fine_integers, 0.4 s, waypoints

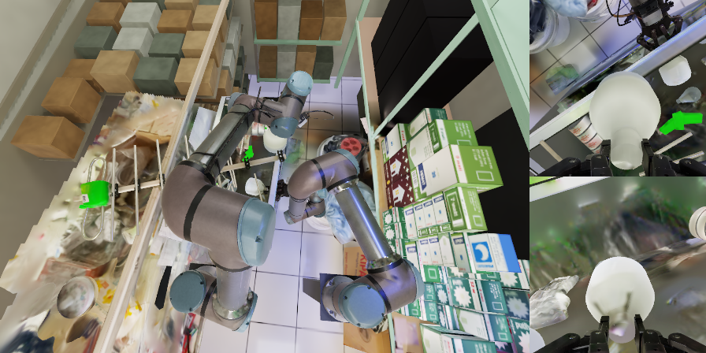R 481 62 48, 9 92 -38, 93 -21 -29, 28. L 651 25 413, 19 25 -95, -76 65 2, 34. Camera 72 1 1226, 38 6 -92, 7 -100 -4
48142,6192,4767,-17289,-11298,-8625,2795,65056,2459,41287,-11952,25918,2129,3354

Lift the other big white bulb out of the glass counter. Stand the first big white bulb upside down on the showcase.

48052,5042,5921,-17274,-11323,-8630,15,64954,2490,42898,-11945,25926,2214,0
